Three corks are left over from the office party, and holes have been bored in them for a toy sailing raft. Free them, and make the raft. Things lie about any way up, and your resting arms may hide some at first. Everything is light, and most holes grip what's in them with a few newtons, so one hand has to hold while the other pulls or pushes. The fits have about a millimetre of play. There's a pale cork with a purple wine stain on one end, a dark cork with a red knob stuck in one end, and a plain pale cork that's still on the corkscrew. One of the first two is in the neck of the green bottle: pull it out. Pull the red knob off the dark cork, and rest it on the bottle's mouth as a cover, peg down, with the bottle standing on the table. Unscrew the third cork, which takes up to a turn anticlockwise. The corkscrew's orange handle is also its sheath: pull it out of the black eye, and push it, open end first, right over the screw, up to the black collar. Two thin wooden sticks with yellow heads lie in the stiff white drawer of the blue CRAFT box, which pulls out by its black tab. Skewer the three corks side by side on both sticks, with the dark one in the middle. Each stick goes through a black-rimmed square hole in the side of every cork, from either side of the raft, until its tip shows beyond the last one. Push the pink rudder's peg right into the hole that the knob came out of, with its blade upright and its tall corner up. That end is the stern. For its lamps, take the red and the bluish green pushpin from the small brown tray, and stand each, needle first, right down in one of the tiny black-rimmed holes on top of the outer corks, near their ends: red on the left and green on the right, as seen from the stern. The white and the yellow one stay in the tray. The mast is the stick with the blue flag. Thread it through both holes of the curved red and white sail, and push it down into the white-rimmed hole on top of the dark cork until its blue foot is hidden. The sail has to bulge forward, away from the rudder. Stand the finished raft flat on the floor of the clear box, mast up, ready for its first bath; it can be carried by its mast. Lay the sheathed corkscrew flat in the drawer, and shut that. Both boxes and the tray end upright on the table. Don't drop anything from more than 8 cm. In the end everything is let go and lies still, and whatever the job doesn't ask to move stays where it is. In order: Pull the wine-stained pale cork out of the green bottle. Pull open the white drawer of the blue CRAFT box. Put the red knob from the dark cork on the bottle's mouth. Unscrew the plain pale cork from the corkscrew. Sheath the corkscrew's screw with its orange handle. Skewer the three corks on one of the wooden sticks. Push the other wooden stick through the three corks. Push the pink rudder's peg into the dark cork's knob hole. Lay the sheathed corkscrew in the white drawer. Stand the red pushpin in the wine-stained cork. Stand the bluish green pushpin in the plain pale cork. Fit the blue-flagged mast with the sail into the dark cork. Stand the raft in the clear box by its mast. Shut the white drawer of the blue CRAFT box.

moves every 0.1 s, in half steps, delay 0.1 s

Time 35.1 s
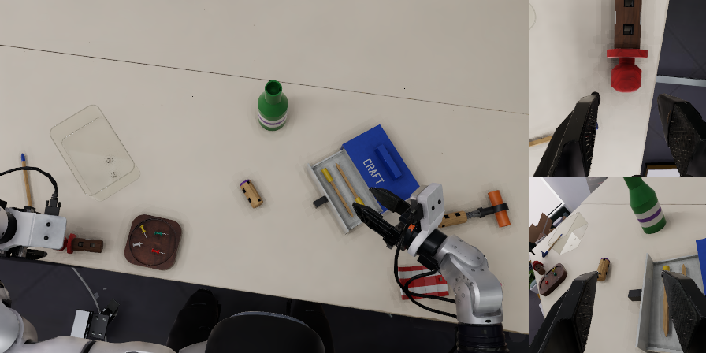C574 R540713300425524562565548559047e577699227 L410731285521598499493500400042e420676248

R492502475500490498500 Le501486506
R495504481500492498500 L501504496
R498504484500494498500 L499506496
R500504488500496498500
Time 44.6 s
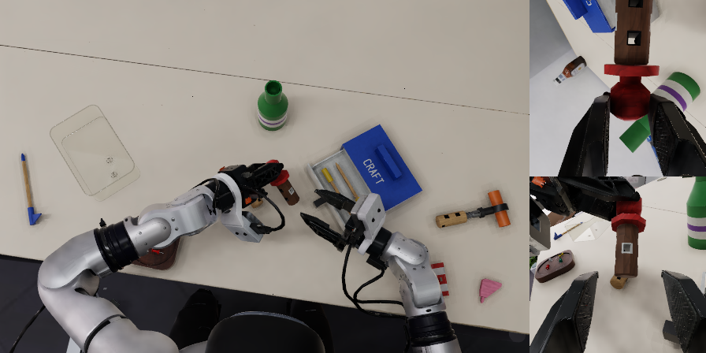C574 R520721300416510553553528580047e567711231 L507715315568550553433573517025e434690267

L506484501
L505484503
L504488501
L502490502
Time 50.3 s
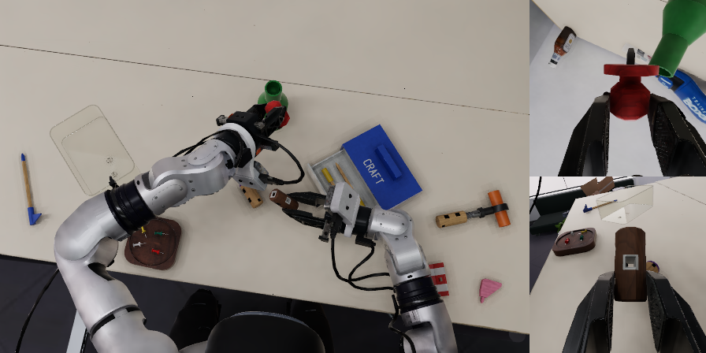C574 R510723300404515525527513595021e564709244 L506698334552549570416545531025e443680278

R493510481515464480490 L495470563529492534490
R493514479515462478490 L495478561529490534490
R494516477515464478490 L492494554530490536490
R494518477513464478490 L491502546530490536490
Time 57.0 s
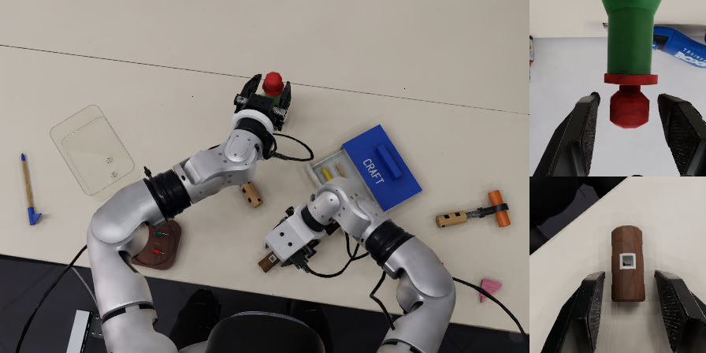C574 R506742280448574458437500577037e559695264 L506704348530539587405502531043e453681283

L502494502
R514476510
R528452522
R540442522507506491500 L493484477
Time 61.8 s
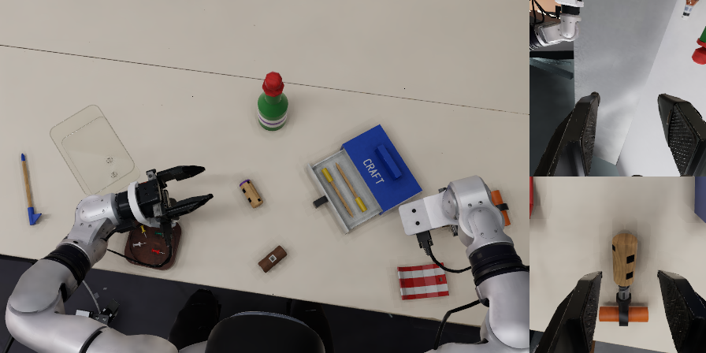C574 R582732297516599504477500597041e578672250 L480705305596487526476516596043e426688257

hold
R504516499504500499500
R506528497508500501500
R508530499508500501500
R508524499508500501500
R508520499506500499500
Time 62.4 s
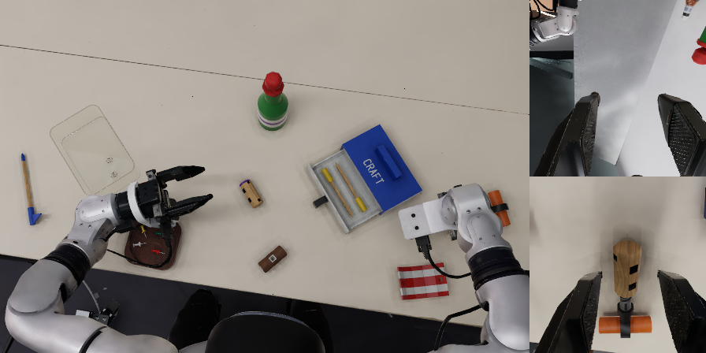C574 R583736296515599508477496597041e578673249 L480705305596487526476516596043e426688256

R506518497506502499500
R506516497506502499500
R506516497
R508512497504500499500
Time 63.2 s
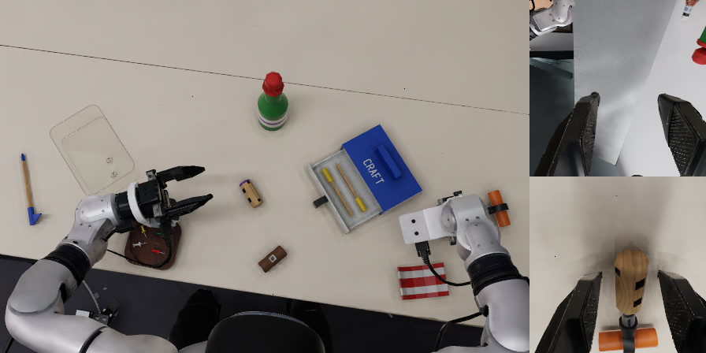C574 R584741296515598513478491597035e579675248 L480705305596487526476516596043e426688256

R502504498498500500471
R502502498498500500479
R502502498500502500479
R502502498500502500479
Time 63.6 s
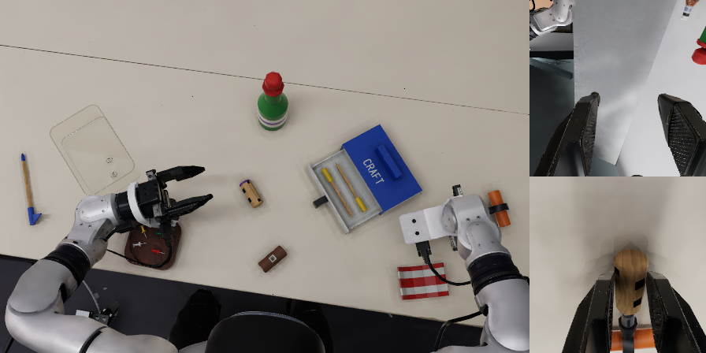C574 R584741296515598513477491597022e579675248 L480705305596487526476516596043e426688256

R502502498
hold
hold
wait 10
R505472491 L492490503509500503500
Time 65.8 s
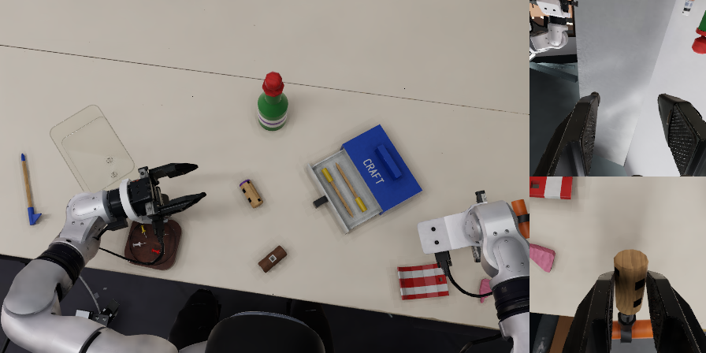C574 R586723290516598512479492597022e581666239 L478703305596488526476510596043e425686256

R454422491 L500494502
R467448493 L500496502
R471466498506494515490
R474474500513490530490
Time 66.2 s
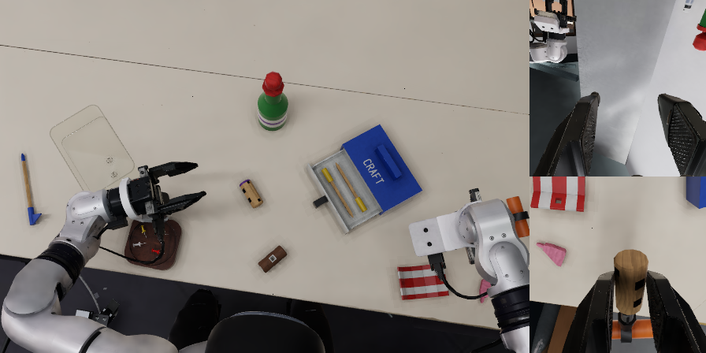C574 R580714288515598512477491597022e581663236 L478702305596487525476509597043e425686256

R470470502518488540490
R464472505519486544490
R465474507519486544490
R465474507519488546490
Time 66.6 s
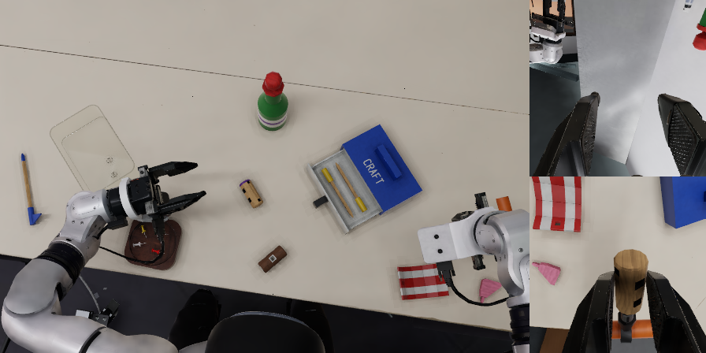C574 R576710287493598520476479595022e581662232 L478702305596487525476509597043e425686256

R467474507517490546490
R466476505515492546490
R467476507515494546490
R465474507515496548490
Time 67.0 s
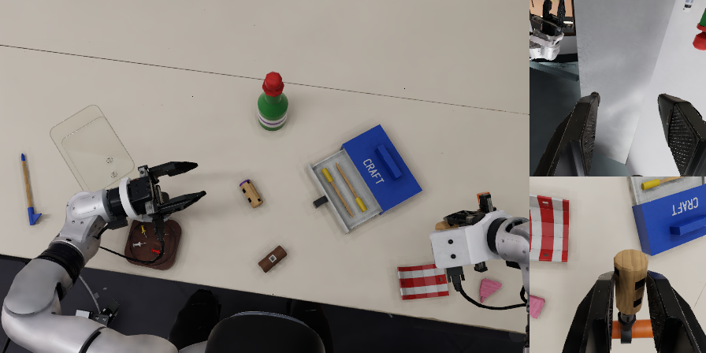C574 R571707288468591527479465591022e581662230 L478702305596487525476509597043e425686256

R465472507515498548490
R463472510515498548490
R463472510515500548490
R465472511513502549490
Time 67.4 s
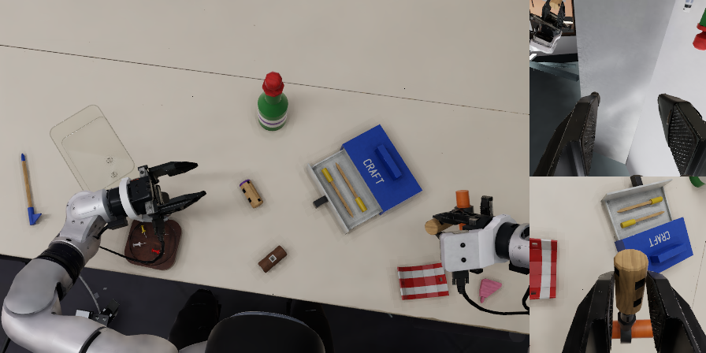C574 R566705288445577532489455589022e581663231 L478702305596487525476509597043e425686256

R465470511511504549490
R465470511511506549490
R467470511509508549490
R467472511509508549490
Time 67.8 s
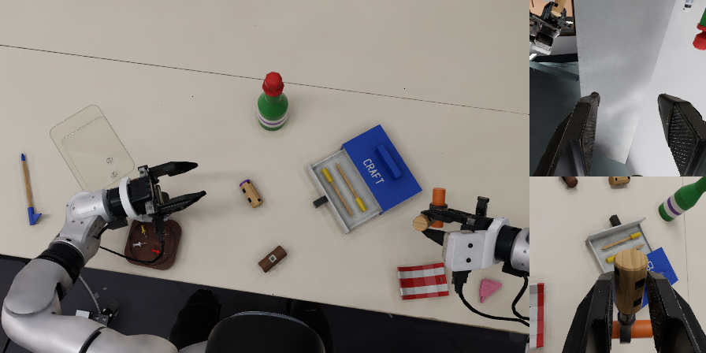C574 R560702289427558536505451587021e582665232 L478702305596487525476509597043e425686256

R465472511507510549490
R467472511505512548490
R468472513503512548490
R468474513503512548490
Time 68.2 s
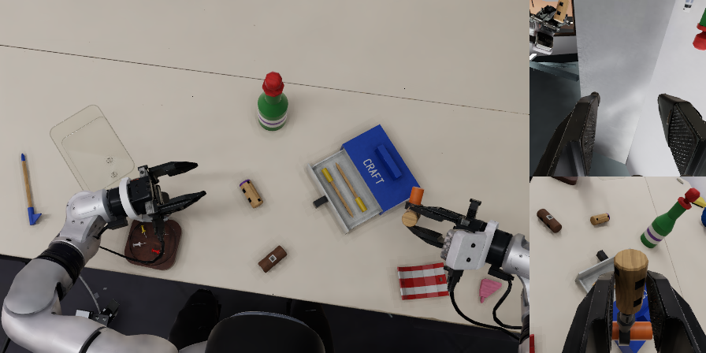C574 R555700291417536542523454586021e582667233 L478702305596487525476509597043e425686256

R468476513501514546490
R468476513499514547490
R468476513497516545490
R470478513495516545490
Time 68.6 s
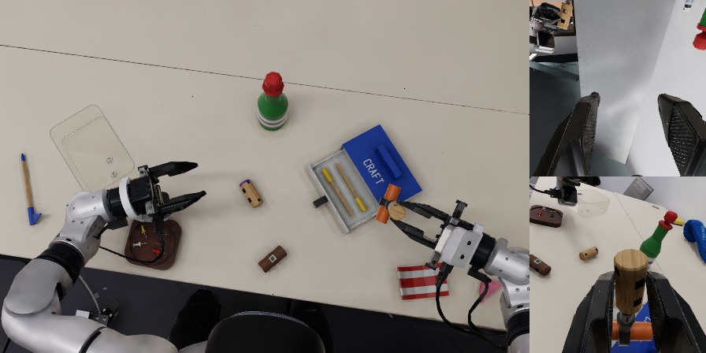C574 R549697293414515548541464584021e582669233 L478702305596487525476509597043e425686256

R470478513494516543490
R470480513493516546490
R470482513490518544490
R470484513488518544490
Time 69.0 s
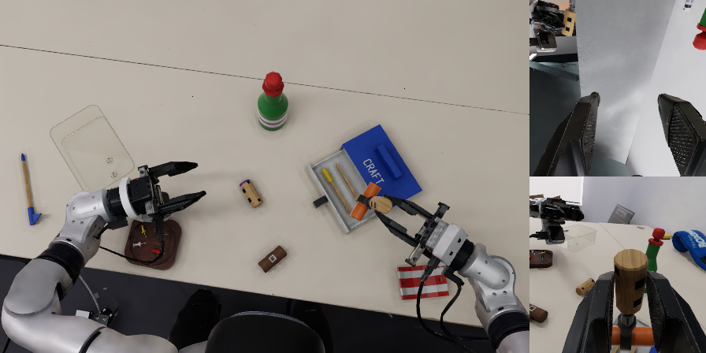C574 R543695295418496556556481581021e582672234 L478702305596487525476509597043e425686256

R469484511486518543490
R470484513486518543490e502524498
R470486513484516541490e500524498
R468482513486514539490
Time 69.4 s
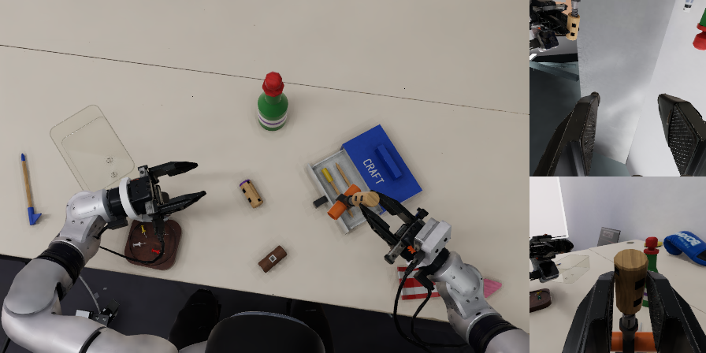C574 R538695297428484567567506574021e582675235 L478702305596487525476509597043e425686256

R464476514487514538490
R465484511482514539490
R465488509479514537490
R465490509479512535490
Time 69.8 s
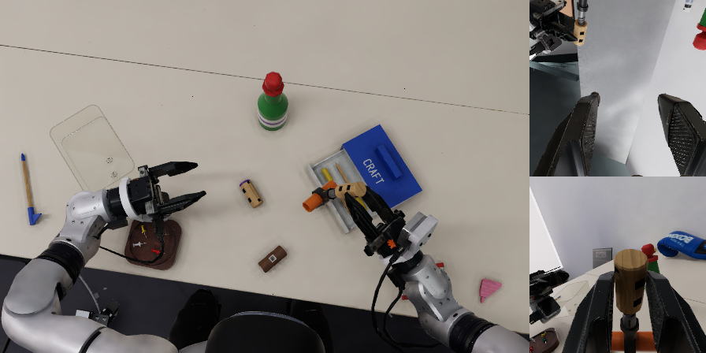C574 R533694300440477577571530564021e582680236 L478702305596487525476509597043e425686256

R465494509477512536490
R463494510477510536490
R463492510475510536490
R465490509475508534490
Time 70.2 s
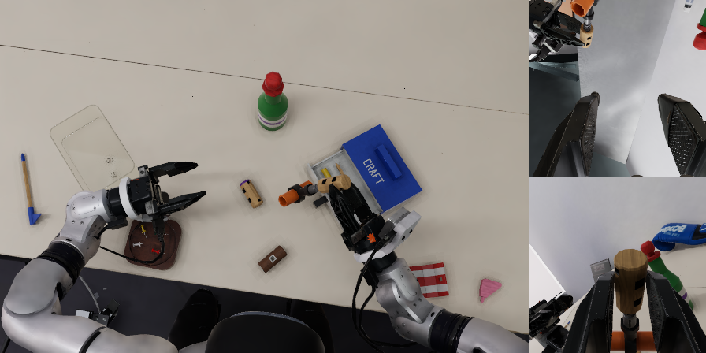C574 R528695303453479586567554551021e580685240 L478702305596487525476509597043e425686256

R465488511475508534490
R466490513475508534490
R468492513473508534490
R470490515473508534490
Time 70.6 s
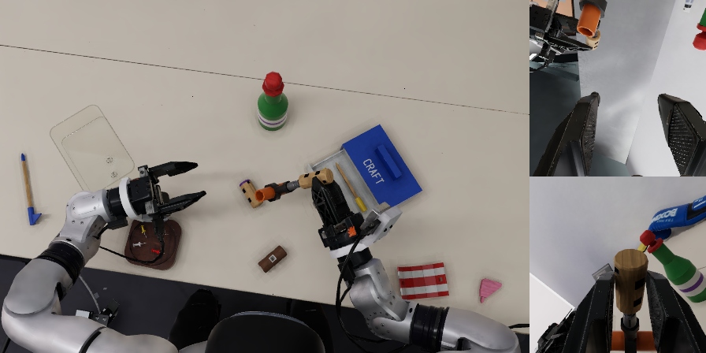C574 R521696306462487591558574535021e577691245 L478702305596487525476509597043e425686256

R470490515471508535490
R468490515471506535490
R470492517470506533490
R470494517470504533490e465528523
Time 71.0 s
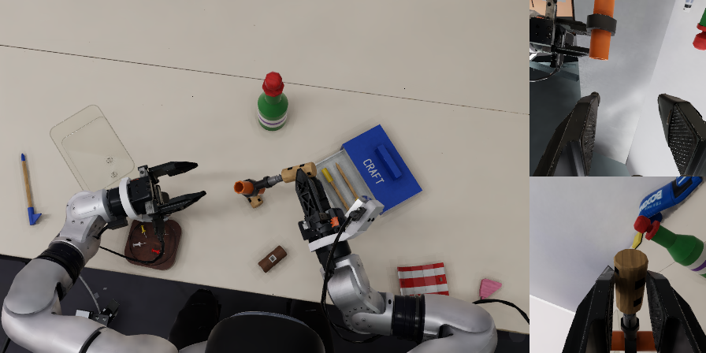C574 R516697308468499595544588516021e571696250 L478702305596487525476509597043e425686256

R474496516472504530490e468526517
R478492513478502526490
R484492513483502521490
R489488508490500514490
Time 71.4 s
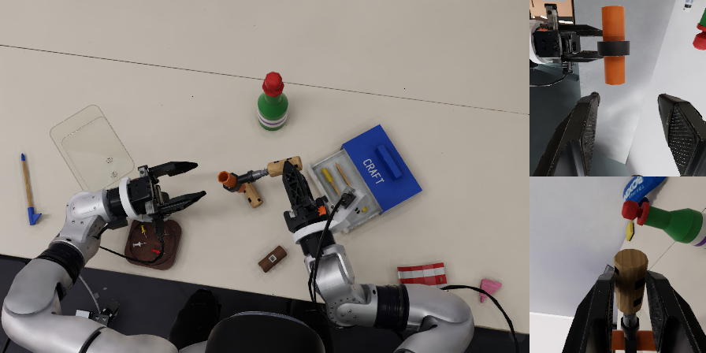C574 R511699311469512594530595498021e566700254 L478702305596487525476509597043e425686256

R491488505492500513490
R489488506492498513490e486518498
R485488506490498518490e479524497
R485488508490500518490
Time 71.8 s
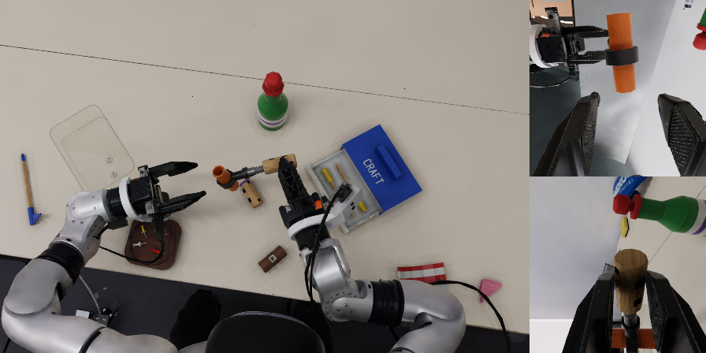C574 R509700312469518593523597489021e563702255 L478702305596487525476509597043e425686256

R489486508494500513490
R493488505497500509490
R498484502e493508497
R496482501505498505490e495508497
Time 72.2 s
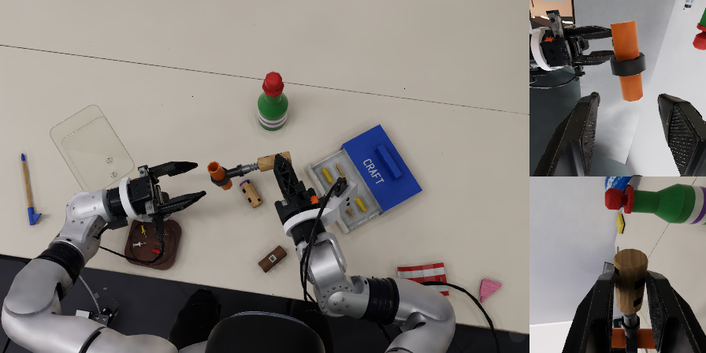C574 R508701313468522592518597483021e561704255 L478702305596487525476509597043e425686256

R498480498507498503490
R500478500509500503490
R498482498507500503490
R498488500
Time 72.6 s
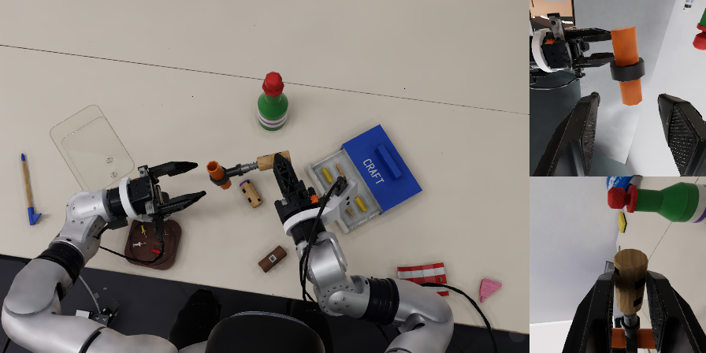C574 R507700313467521592517597484022e561705255 L478702305596487525476509597043e425686256

R498494500
hold
hold
hold
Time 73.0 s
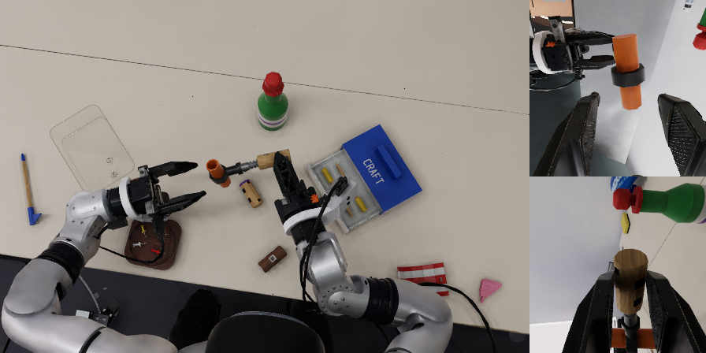C574 R507699314467520592516598485022e560705255 L478702305596487525476509597043e425687257

hold
L515500504495502495500
L527500508490502489500
L530500510486502488500
L523502507486502490500
L521502505489504492500
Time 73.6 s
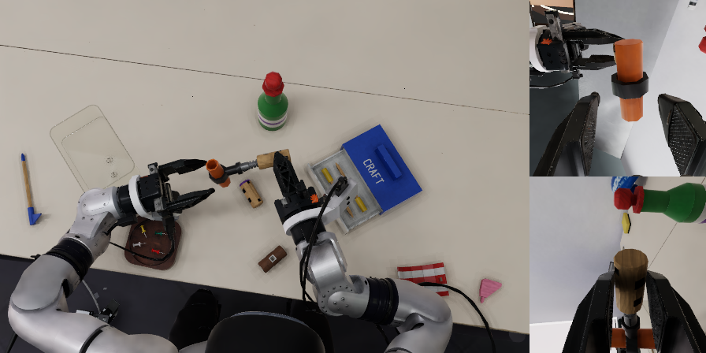C574 R507698314467519593516598485022e560705255 L482702307595483525478514596043e427688258

L519502505491504491500
L517502506491502493500
L515502506491502493500
L513500504493502495500
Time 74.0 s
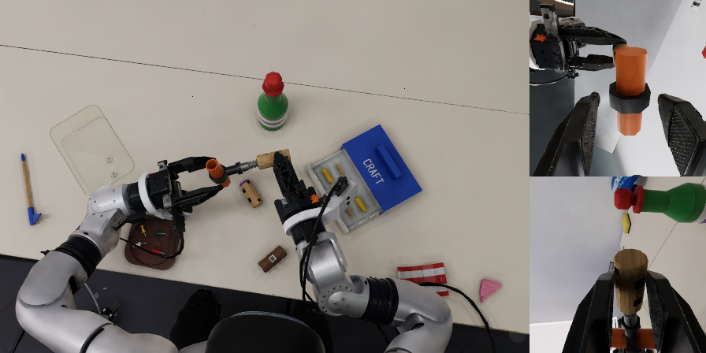C574 R507698314467519593516598485022e560705255 L485702308595479524480520596043e428690259

L512500502495502497500
L508500501
L506502501498500498460
L506500497498500498460
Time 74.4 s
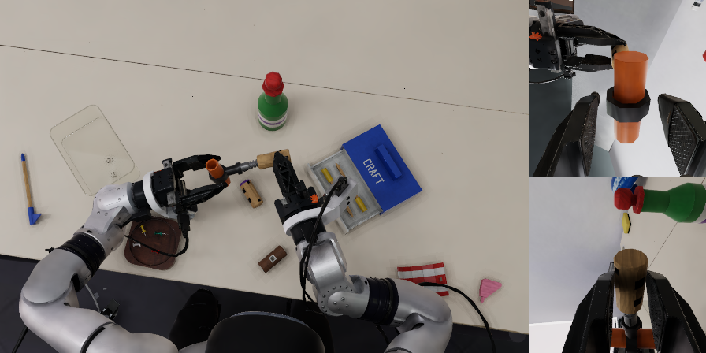C574 R507698314467519593516598485022e560705255 L486701308594478524481522595036e429691260

L504500497498500500471
L502500498498500500472
L502502498500502500472
L502502498500502500472
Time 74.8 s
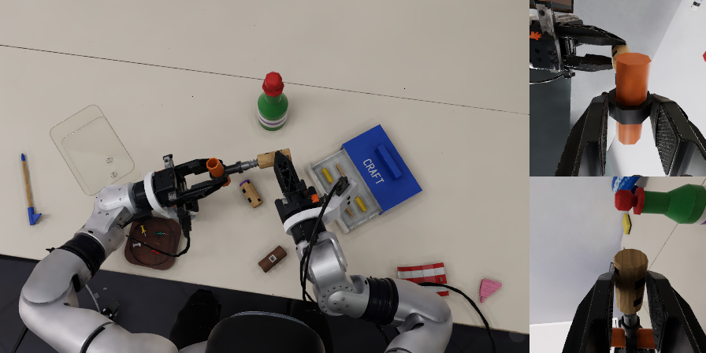C574 R507698314468519593516598486022e560705255 L487701308594478525480523595028e429691260

hold
hold
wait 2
L500496500497502509490
L500490500496504517490
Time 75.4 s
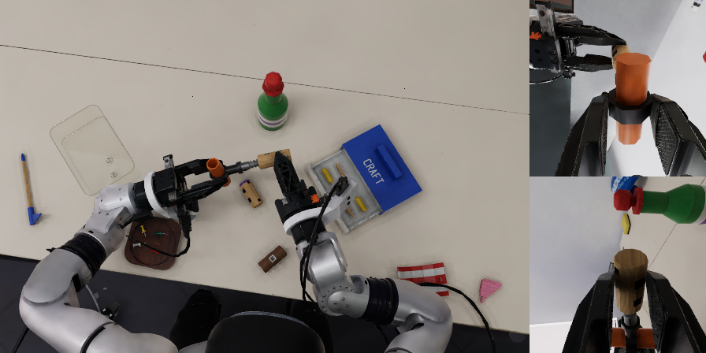C574 R507699314468519593516598485022e560705255 L487701308594478525481523595028e429690260

R500500498 L500492500456510504490
R502500500e494516487 L500496502417514486490
Re492520485 L502500500387518472490
R502498502 L502498500380518469490
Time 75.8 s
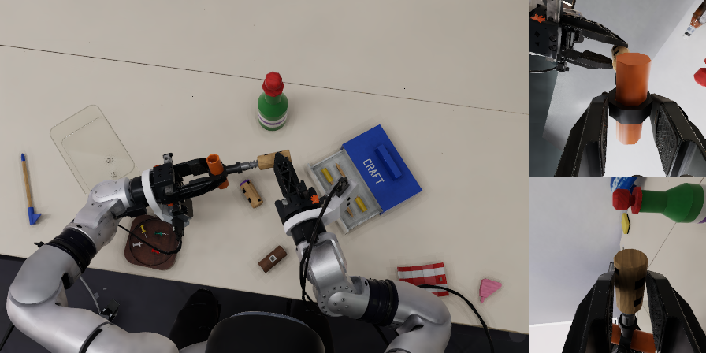C574 R507699313468520593515598485022e560706254 L487701308596486523486550586028e427685261

R502496502 L502498498378518470490
L501498496376520468490
Re492516487 L501498496376520468490
Re490520485 L501496496378520468490
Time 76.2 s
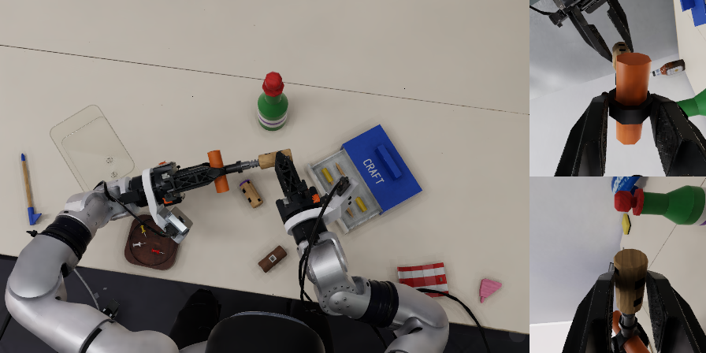C574 R508698314468519593516598485022e559707253 L487701309596487523505594532028e428682264

L501496494378520468490
R502500500 L501494494378520466490
L499494494378520466490
R500502500 L499492496380520467490
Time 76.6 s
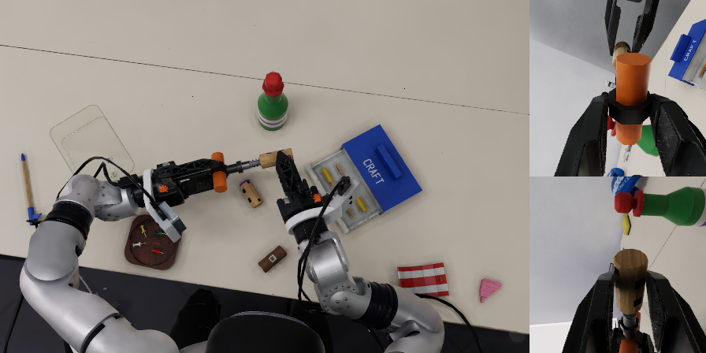C574 R508698314468519593516598485022e558709251 L487701309596487523521589460028e432682269

R500502498e490516485 L495492495380518467490
R498504498e487518484 L493492497375518464490
L494492499363520460490
R496504499 L492496499346520458490e470474472
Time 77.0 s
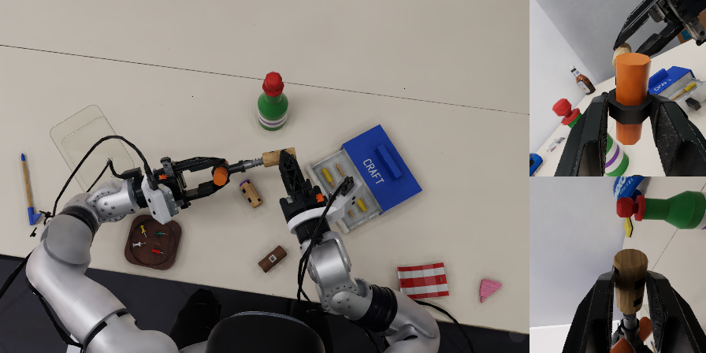C574 R509698314469518593515598486022e557711250 L488701309597488523526550417028e434681271

R497506496 L491496497339522453490
L499490496352522453490
R506500501e490512489 L506488501373520462490
R507496503e490512489 L505482505382520469490
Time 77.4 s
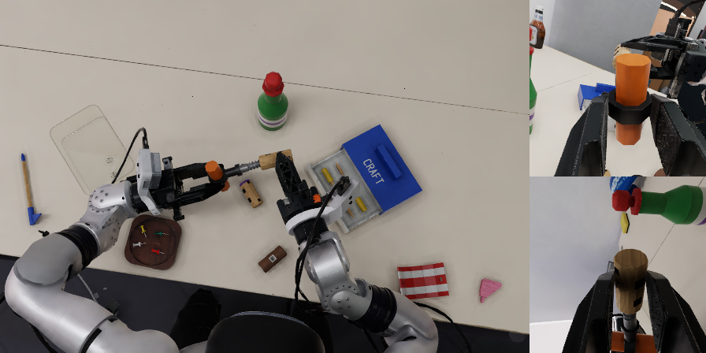C574 R508699314467520592517597485022e557711249 L487703307596486523516460410028e428680264

R507492503 L503476508428514478490
R502492502 L501480506468506491490
R504496501 L497484507
R510500502 L497490507
